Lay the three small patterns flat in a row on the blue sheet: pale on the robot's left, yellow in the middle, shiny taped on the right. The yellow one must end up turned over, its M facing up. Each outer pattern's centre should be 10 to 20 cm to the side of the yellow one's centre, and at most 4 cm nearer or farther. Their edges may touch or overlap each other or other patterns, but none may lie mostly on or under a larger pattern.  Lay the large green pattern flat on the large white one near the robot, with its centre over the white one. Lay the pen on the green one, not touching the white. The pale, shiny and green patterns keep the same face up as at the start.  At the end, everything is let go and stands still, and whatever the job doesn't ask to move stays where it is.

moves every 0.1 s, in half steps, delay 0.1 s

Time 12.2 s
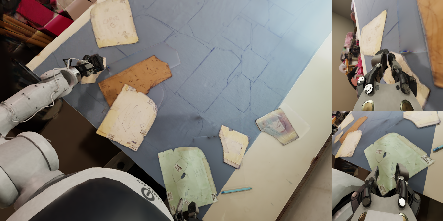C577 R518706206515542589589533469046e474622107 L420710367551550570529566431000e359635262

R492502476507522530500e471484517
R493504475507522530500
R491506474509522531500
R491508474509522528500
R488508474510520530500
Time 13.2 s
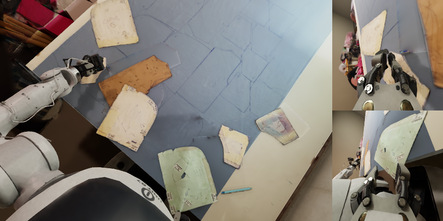C577 R512708194527537589541579455050e469615109 L420710367551550570529566431000e359635262

R483508478509520531500
R483508478510520530500
R481508479512520531500e530494480
R482508476512518531500e536496475
R480508477510518530500
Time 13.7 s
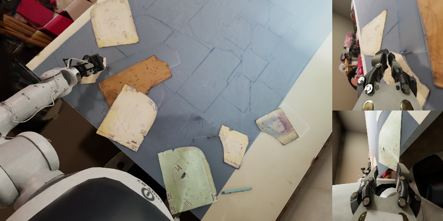C577 R509710188533537587508591459050e473614106 L420710367551550570529566431000e359635262

R484524482509518528500
R486538485509516526500
R500548503505508514500e527548492
R507552520e523556500
R517530535
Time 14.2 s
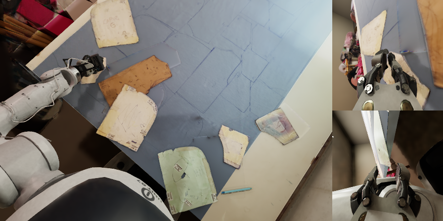C577 R506717185536538585485593465050e478619103 L420710367551550570529566431000e359635262

R520510540
R520500540
R517498535
R513498530
R510498520
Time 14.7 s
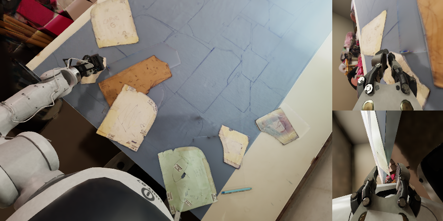C577 R509720193536538585485592465050e480625104 L420710367551550570529566431000e359635262

R508498517e510510497
R508500517e512510496
R509498518
R511498517
R511498517
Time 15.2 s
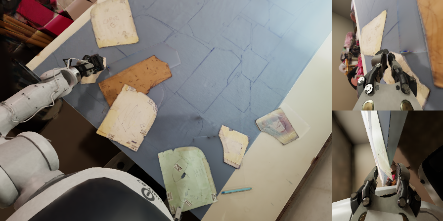C577 R510720196536538585485593465050e481627104 L420710367551550570529566431000e359635262

R511500517
R507500512
R505498506
R502498503
R502500503
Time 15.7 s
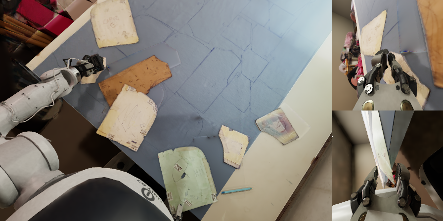C577 R512720198536538585485593465050e481628105 L420710367551550570529566431000e359635262

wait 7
R500500500500500500460
R500500500500500500460
R500500500500500500463
R500500500500500500483
R499502498498500501485
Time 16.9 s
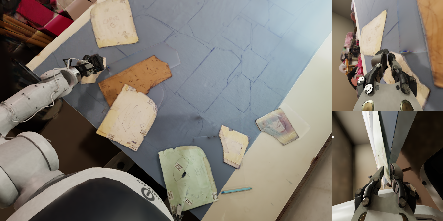C577 R512720199536537586485593466016e481628105 L420710367551550570529566431000e359635262

R499502498498500501485
R498504497498500501486
R500476500
R502446503500500500490
R509432516509500496490
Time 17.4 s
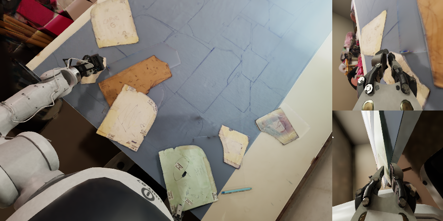C577 R512716199536537585485593466013e481627104 L420710367551550570529566431000e359635262

R513436527514500492490
R518438537518500491492
R517438542523500490494
R509460528515500493500
R505482514506500495500e510506497
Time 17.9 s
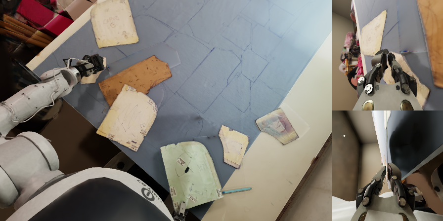C577 R515703206538525589490597477005e481623103 L420710367551550570529566431000e359635262

R502490506e509502496
R499492506
R501492504
R501492504
R501494504
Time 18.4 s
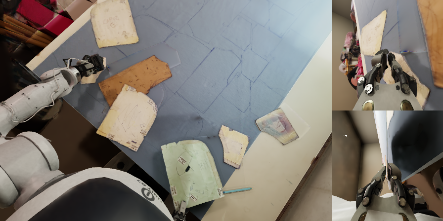C577 R515702207539524589491597478005e482624103 L420710367551550570529566431000e359635262

R500496503
hold
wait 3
R509490526501486502497
R516480551501472502497
R521472564503468498497
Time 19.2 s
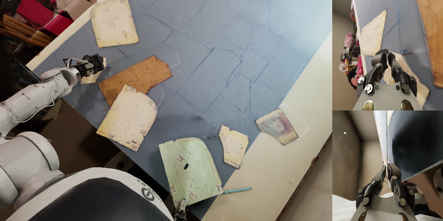C577 R515700210532523592491597478005e486626102 L420710367551550570529566431000e359635262

R517474565505468496497
R511478567505468496497
R507480568503466498497
R497484568503468498497
R491486567505470496497
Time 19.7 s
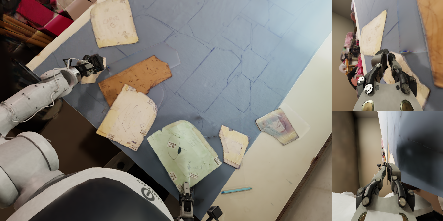C577 R517696227503521598498598479005e502637102 L420710367551550570529566431000e359635262

R480490566504472499497
R475496562502472499497
R468500560502474499497
R464502558503476500497
R460506556503478500497
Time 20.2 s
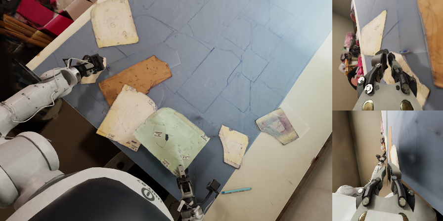C577 R510694243479519596504598481005e513651110 L420710367551550570529566431000e359635262

R459506554503480500497
R456508551501480502497
R453508551500480500497
R452510549500482500497
R452508549503482500497
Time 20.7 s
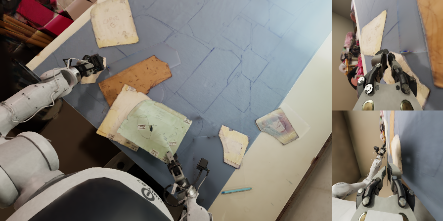C577 R498696255461518590507598483005e516664123 L420710367551550570529566431000e359635262

R451512548501482502497
R451512548501482502497
R450512546501484502497
R448512545500484500497e488528560
R447514543500484500497
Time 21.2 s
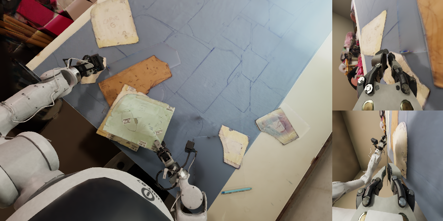C577 R485699267447516583509599486005e516672137 L420710367551550570529566431000e359635262

R448512545501484502497
R461524535500488500497
R472532526500492500497
R487542513
R495544504
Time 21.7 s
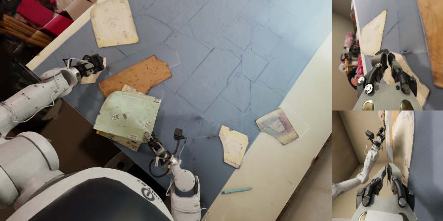C577 R475704275438516577510599488005e514676149 L420710367551550570529566431000e359635262

R498532501486500491514
R497516502475500481513
R498500507476500478519
R496506505473500478511
R496508505473500478513
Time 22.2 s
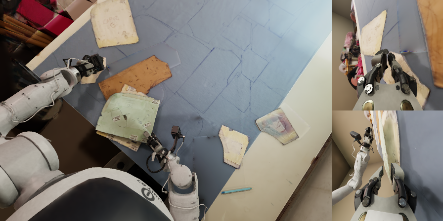C577 R474711275442537572523593471022e515677152 L420710367551550570529566431000e359635262

R496504508476498478508
R508502491482498483508
R520498477489500489500e504498492
R531496461492500493500e507494472
R534486459
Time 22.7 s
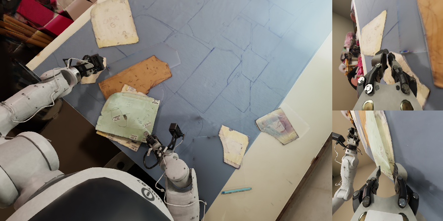C577 R476712273449557564537582456035e517677155 L420710367551550570529566431000e359635262

R532468466
R522452473
R515438481498500501495
R514438482497500500495
R510460493e498500497
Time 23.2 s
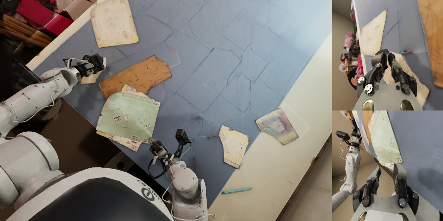C577 R482702265449559562537581454033e521676149 L420710367551550570529566431000e359635262

R507486500e490500497
R503502500
hold
hold
R501502502500502500500e497500500
R503502513504502495500e505502506
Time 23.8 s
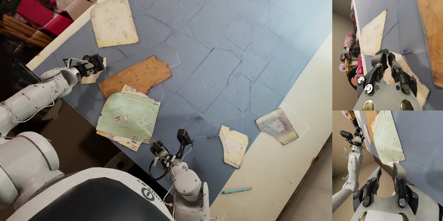C577 R483698265449559563538581455031e521676149 L420710367551550570529566431000e359635262

R503500528510500487500e516502521
R503494543514496479500e527502532
R504492555519496473500e537502545
R505484566526496468500e545500552
R505480572529496463500e552494561
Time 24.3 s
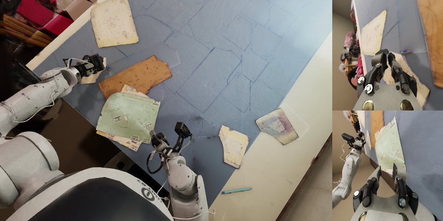C577 R484697275458558570551579465031e527676156 L420710367551550570529566431000e359635262

R508474577533494457500e559488568
R507468578538492451500e564480574
R510462578544492446500e568472576
R506456574547490444500e571462579
R508452567551488441500e574450580
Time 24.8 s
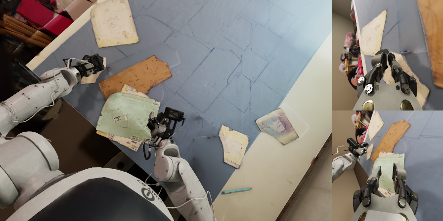C577 R486688295477544587581558492031e541671173 L420710367551550570529566431000e359635262

R508448560554484439500e575438578
R509448548555480437500e573426575
R512450536557478436500e571416569
R519456521557476436500e566406563
R524464509554470436500e561398554
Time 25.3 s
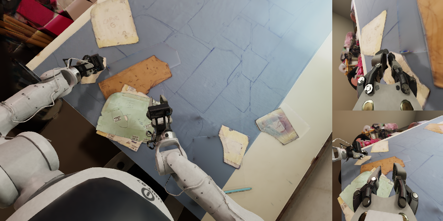C577 R488674307476506597597504523031e558654191 L420710367551550570529566431000e359635262

R533472497551468435500e555390546
R546478488548468438500e548386539
R556486475541464438500e540384530
R571492468535464440500e535382519
R586494464531466441500e526386511
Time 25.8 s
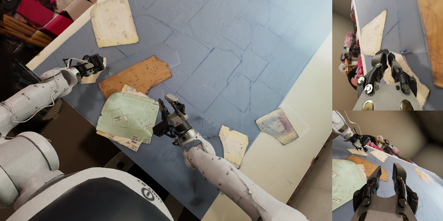C577 R496667303445486582572443539031e570628201 L420710367551550570529566431000e359635262

R595494460523468445500e518390504
R603490457518470451500e512396496
R606486454513474455500e507404492
R603484454508478458500e503414488
R597480456505480464500e501424484
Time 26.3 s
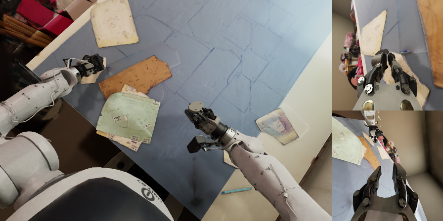C577 R519664291421503561529413541031e574603202 L420710367551550570529566431000e359635262

R588480460501484469500e498438484
R574480468502490476500e497450487
R555484476502494483500e497464490
R532490486500496490500e498478494
R514494495e499490496
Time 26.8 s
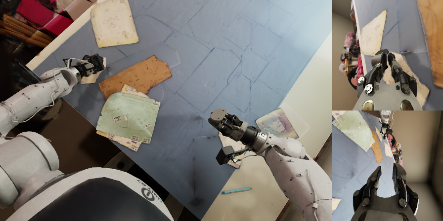C577 R536660283416519552505409542031e574590199 L420710367551550570529566431000e359635262

R506498498
hold
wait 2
R509518488494502495500e500496497
R528570458471506485500e501488492
R555630410444512473500e502482483
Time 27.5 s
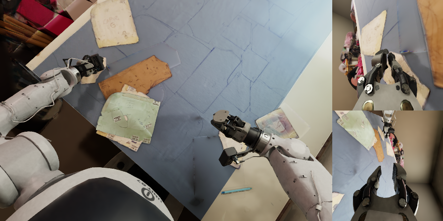C577 R538664280418525551501412547031e574588198 L420710367551550570529566431000e359635262

R585668354427516460500e503474478
R609676303418518449500e502470473
R619654268419516446500e501468472
R613612262425512452500e501472472
R592568294440508461500e500478477
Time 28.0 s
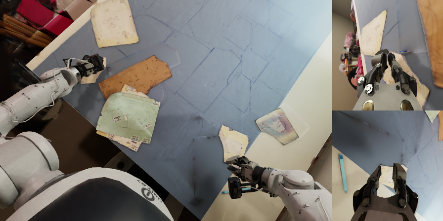C577 R563704235446581523484464592031e574582193 L420710367551550570529566431000e359635262

R556530369465504477500e499484486
R520508447488502491500e498492494
R503502490
hold
hold
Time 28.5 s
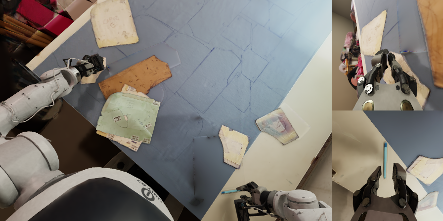C577 R573710212460591505483488598031e574579190 L420710367551550570529566431000e359635262

hold
R499506498
R499510496
R499512496
R502514496
R502514496
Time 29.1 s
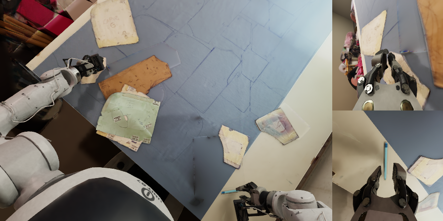C577 R573712212460591505483487598031e574580190 L420710367551550570529566431000e359635262

R502512496
R500514497
R500516497
R500512497
R502512499
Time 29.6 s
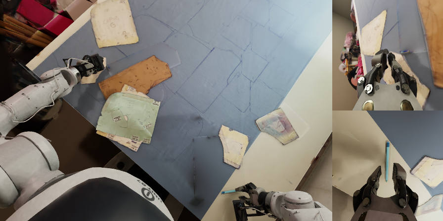C577 R573715211460591505484488598031e575583190 L420710367551550570529566431000e359635262

R500514500
R500514500
R498514501
R498514501
R498512501
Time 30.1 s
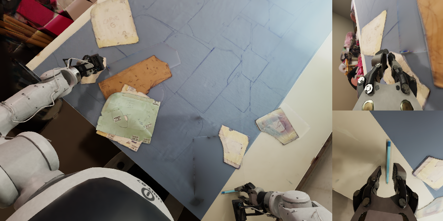C577 R574718211460591505483488598031e576585191 L420710367551550570529566431000e359635262

R501508502
R501506502
R498508501
R498508501
R498508501
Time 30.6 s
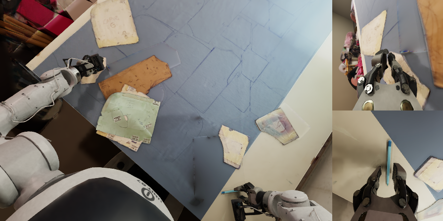C577 R574720210460591505483488598031e576587191 L420710367551550570529566431000e359635262

R500506503
R500500500
hold
R500498500
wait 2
R500502500500500500492
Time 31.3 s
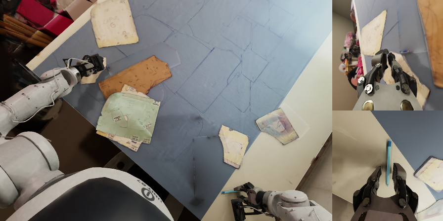C577 R574720211460591505483487598031e576587191 L420710367551550570529566431000e359635262

R499502498498498501492
R499504498498498501484
R500504500500500500488
R500502500500500500488
R498500501500500500490
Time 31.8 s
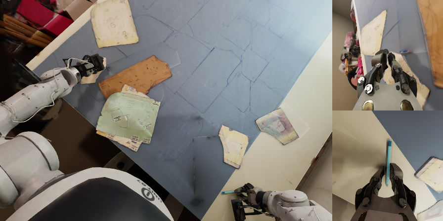C577 R574720210460591504483488598012e577588191 L420710367551550570529566431000e359635262

R498500501500500500492
R498500501500500500495
R498500501500500500495
R500500500500500500495
R500476500
R500450500
R503436500
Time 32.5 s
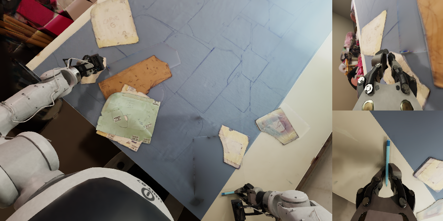C577 R573717210459591504483488598006e576586191 L420710367551550570529566431000e359635262

R504436499
R504462499
R504486499
R502498496
R502498496
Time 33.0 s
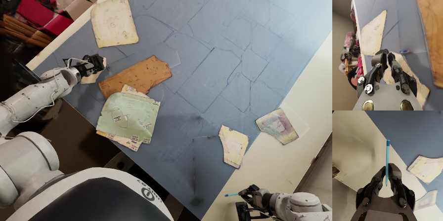C577 R574708211460591505483487598006e574577189 L420710367551550570529566431000e359635262

hold
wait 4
R476500518500506500495
R453500534500514500495
R440498546501516502495
R440498546500516500495
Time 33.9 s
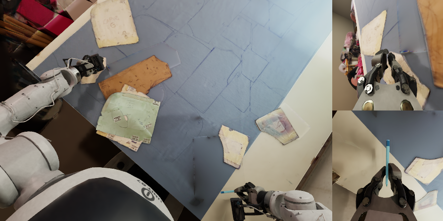C577 R568708214460591507490488599006e573576189 L420710367551550570529566431000e359635262

R440498546500514500495
R438496545501514502495
R440498546501516502495
R438498545501516502495
R437498543501514502495
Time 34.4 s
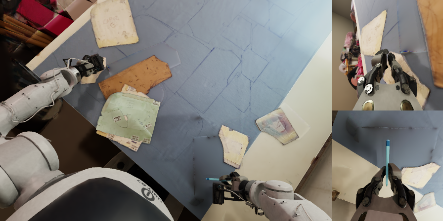C577 R554708226462592513505488599006e571575192 L420710367551550570529566431000e359635262

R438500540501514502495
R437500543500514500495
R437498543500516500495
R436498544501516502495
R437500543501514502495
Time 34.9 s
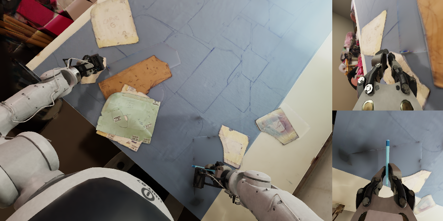C577 R539707236465592518520488597006e568575197 L420710367551550570529566431000e359635262

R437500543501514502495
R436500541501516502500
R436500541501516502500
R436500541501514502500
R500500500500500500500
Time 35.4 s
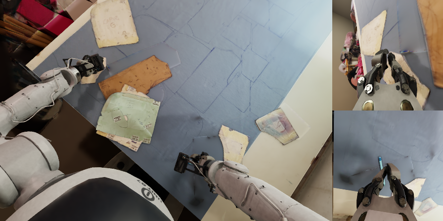C577 R525707247468592524534488593000e566578203 L420710367551550570529566431000e359635262

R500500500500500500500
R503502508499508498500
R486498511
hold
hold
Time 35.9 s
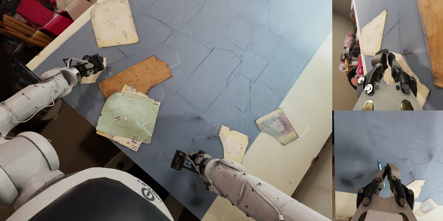C577 R524707248468592524536488593000e566578204 L420710367551550570529566431000e359635262

R514506489500496500514
R531512474499492498510
R540516470499492498517
R535512476499492498510
R529510483499494498507
R518504491
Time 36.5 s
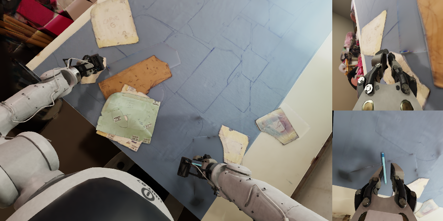C577 R529710242467592521528489595019e567579203 L420710367551550570529566431000e359635262

R517504492500500500511
R516504491500498500510
R516504491499498498506
R514504492
R515504493500498500500
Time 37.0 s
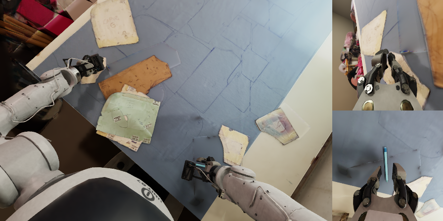C577 R533711239466592519526489596030e568579202 L420710367551550570529566431000e359635262

R515504493500496500500
R512504493
R508502497
R504500499
hold
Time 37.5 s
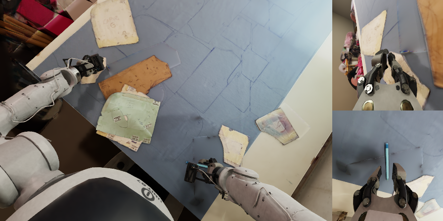C577 R535712238466592519524489596030e568579201 L420710367551550570529566431000e359635262

hold
R503506500
R504512499
R504514499
R502514499
R503514500
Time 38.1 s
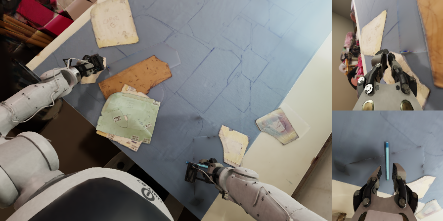C577 R535713238466592519524489596030e569580202 L420710367551550570529566431000e359635262

R502514499
R502514499
R500514500500498500500
R500514500
R500514500
